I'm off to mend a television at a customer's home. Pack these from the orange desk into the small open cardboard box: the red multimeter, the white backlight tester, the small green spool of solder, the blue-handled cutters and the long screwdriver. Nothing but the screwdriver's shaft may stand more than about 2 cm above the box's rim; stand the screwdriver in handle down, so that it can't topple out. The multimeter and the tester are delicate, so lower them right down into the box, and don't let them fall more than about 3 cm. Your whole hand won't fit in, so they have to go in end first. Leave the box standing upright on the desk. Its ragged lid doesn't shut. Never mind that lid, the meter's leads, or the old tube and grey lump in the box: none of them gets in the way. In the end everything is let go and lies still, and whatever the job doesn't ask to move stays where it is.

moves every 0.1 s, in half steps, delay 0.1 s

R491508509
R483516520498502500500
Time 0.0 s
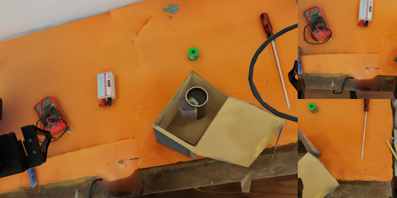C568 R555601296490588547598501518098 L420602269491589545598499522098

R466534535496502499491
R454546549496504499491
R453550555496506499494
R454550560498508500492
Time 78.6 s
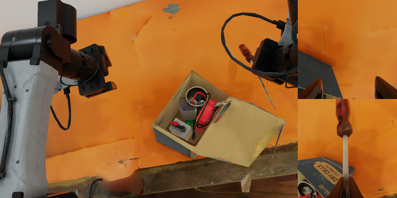C568 R539636312472592526586536464006 L450629313518596522479482596058

R454392483500518524494 L426500523504484499500
R453398478496518526494 L446502522502488498500
R451404476494520527494 L462508522500494498500
R452412480494518525494 L475518518497496495500
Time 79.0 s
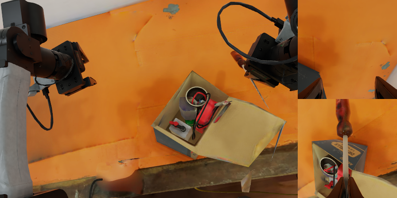C568 R532625305465592519579539454006 L438625315515595529469477592058

R447414480494518527494 L482528511494498497500
R445416475491518529494 L489528508492500497500
R449420478494518527494 L495526507494500497500
R445416475495518530494 L497524508495502495500
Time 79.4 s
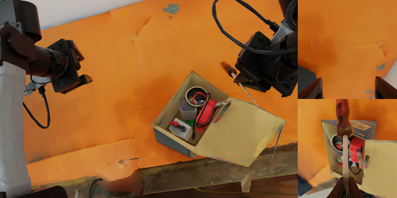C568 R524617298457590510572540443006 L436625316514594530467476591058

R442416473497518534494 L497524508494502497500
R443420477499516532494 L497526508492502497500
R442420473499518534494 L495522507494502497500
R442416473501516535494 L495514503
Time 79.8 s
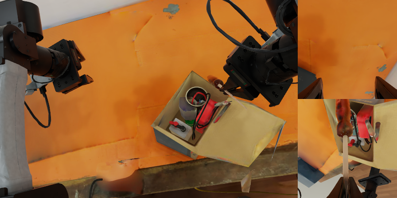C568 R517612293450586503563539433006 L436627317514595528467478592058

R437414464500512538494
R439416460500506536494 L502494498
R447426461499506534494 L504494499
R465436480504510527494 L504494499
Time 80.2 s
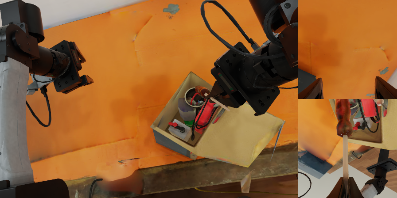C568 R509608287442582497556537426006 L435629317515595527468479592058

R469442489508510524494 L502494500
R473446490511510520494 L502494500
R475450492511508520494 L502496500
R478454497513508518494
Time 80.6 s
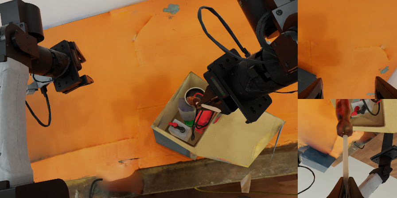C568 R506606283439579493551533421006 L435628317515595527468479592058

R480458501513506518494
R479462503513506518494
R481462503516504517494
R485462506518504517494
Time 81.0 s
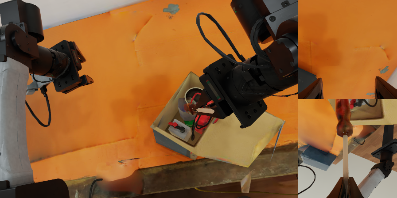C568 R504606281438577490549529418006 L435628317515595527468479592058

R489458508522504516494
R490456511524502516494
R492454511524502516494
R492454511526500516494
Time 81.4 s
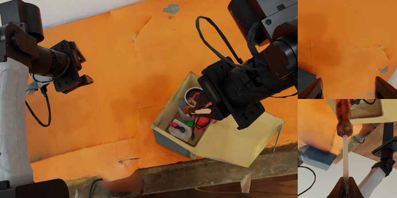C568 R503607280437577489548527416006 L435628317515595527468479592058

R492454511526500516494
R492460511522502514494
R494472513517502511494
R494486515509502505494
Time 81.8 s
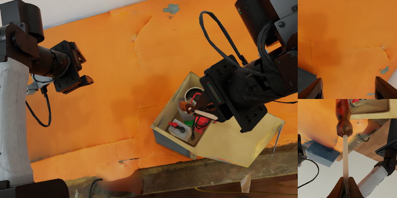C568 R503602280433574495546536419006 L435629317515595526468480592058

R496496514 L500496500
R498500510 L500496500
R499500508 L500496500
R499500506 L498496500
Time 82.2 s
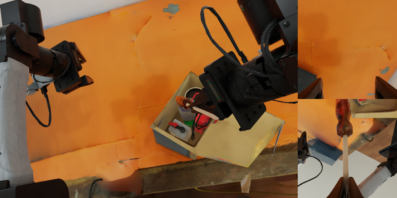C568 R502601281432573498545539420006 L435629317515595526468480592058

R501502504 L498496500
R501502504 L500496500
R500504502 L500496500
R500504502
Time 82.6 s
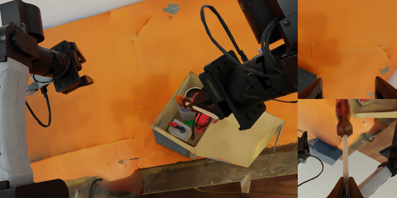C568 R502601282432573498545540420006 L435629317515595526468480592058

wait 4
R498504498500498498494
R496508499498496498494
R491518503497494495494
R485528506495492493494
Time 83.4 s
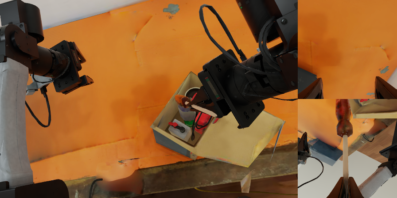C568 R501601282432573498545539420006 L435628317515595527468479592058

R478540509491492491494
R476548512488492486494
R475558518487494482494
R477564521485496479494
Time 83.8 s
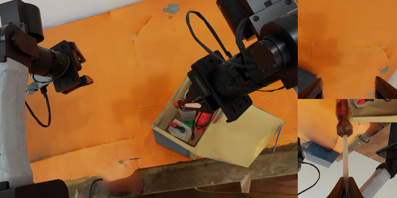C568 R498607284435576491549532419006 L435628317515595527468479592059

R479568519483498479494
R481568519483500479494
R481568519483500479494
R481568517483500479494
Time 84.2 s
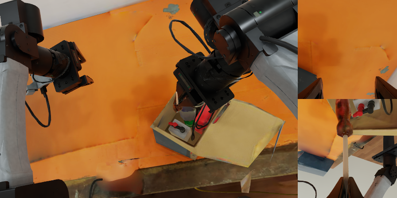C568 R494618288442580482553519417006 L435628317515595527468479592059

R481568517485500479494
R484564514485500479494
R491548507490502484494
R493540505492502487494
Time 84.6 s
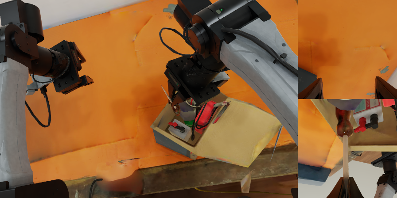C568 R491628292449582475554508416006 L435628317515595527468479592059

R494532501492500487494
R494536501492500487494
R494532499492500489494
R496528497493498491494
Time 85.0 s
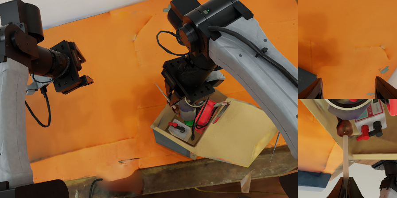C568 R489632293452584473554503416006 L435628317515595527468479592059

R496522497495498491494
R496524497495498491494
R494524497495498491494
R496522497495498491494
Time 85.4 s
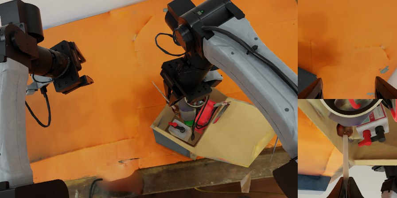C568 R489635294454584471554501416006 L435628317515595527468479592059

R496520497495498493494
R499514496495498493494
R499510494497498493494
R499508492
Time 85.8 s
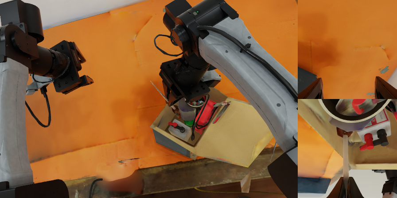C568 R488637295455584470554498416006 L435628317515595527468479592059

R499508492
R499508492
R501506494
R503506494
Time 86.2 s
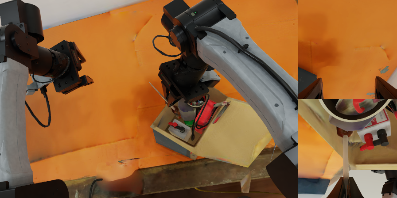C568 R488637295456585470554498416006 L435628317515595527468479592059

R505504497
R505502497
R503502496
R503502496
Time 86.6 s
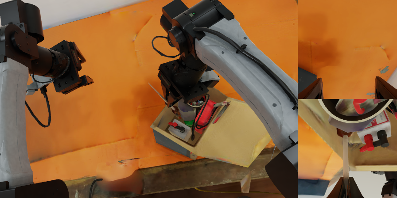C568 R488638295457585470555498416006 L435628317515595527468479592059

R503502494
R503500496
R503502496
R503502496
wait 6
R502500498498500500520
R502500498498500500520
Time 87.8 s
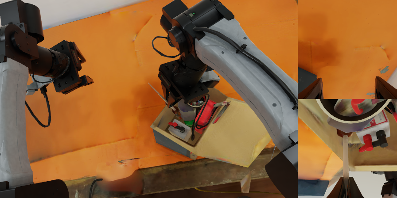C568 R488638294457585469555497416008 L435628317515595527468479592059

R500500498500500500516
hold
R497500506
R497500504
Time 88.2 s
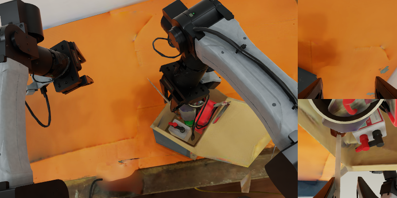C568 R488638293458585468554495416025 L435628317515595527468479592059

R501498508505500505506
R506496511505500505506
R518488517509500509518
R531480523512500512515
R544468531518500515523
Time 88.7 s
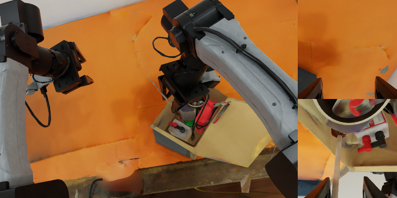C568 R489638295457585469554497416041 L435628317515595527468479592059

R551454536524500518516
R559440540531498521514
R562434542535496522506
R551442534531494519500
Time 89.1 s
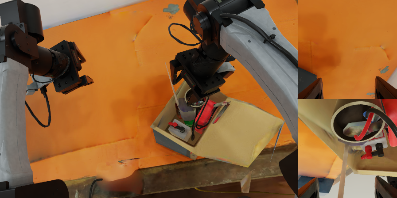C568 R497635301452585477552506415063 L435628317515595527468479592059

R551446536532494517500
R553444537534492515500
R553438539538492516500
R551432538538494514500
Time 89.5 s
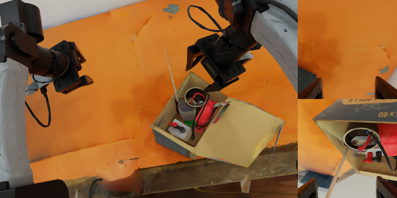C568 R506631307448584485551517416065 L435628317515595527468479592059

R543434533537494512500
R532438527533494511500
R527446520529494509500
R522450516525494508500
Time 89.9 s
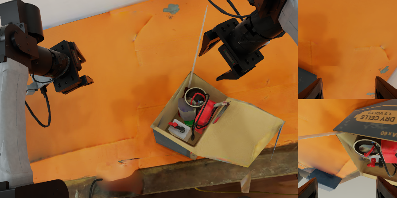C568 R513627313445583495551529419065 L435628317515595527468479592059

R519452511523496508500
R513456506521496507500
R511458506519496507500
R513456508521498505500
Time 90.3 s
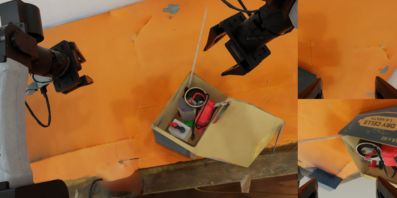C568 R516625315444583498551533420065 L435628317515595527468479592059

R515456510521498505500
R518454513523498506500
R515456510521498505500
R509458507519498505500
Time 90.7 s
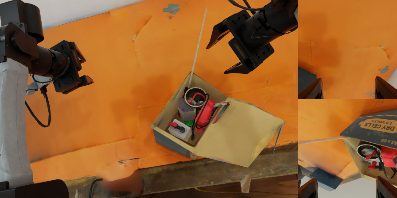C568 R517624316444583500551535421065 L435628317515595527468479592059

R506460503517498505500
R504460503517498505500
R504460503517498505500
R504460503517498505500
R502466502516498504500
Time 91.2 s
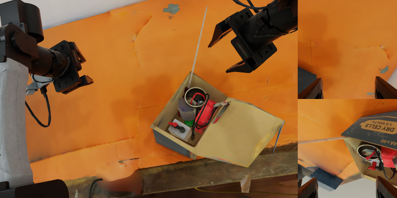C568 R518623316443582502551537422065 L435628317515595527468479592059

R501478504510498504500
R499492506
R499504506
R499510504
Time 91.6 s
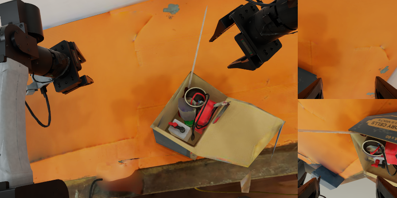C568 R518618316442581507551543425065 L435628317515595527468479592059

R500512502
R500512502
R500512502
R500512502
R500510502
R500510502
R500506500
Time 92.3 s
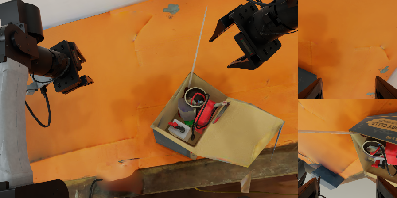C568 R518619316442581506551542425065 L435628317515595527468479592059

hold
hold
hold
hold
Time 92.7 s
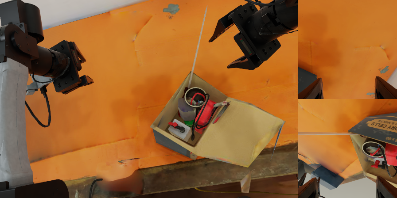C568 R518619316442581506551542425065 L435628317515595527468479592059

hold
hold
hold
hold
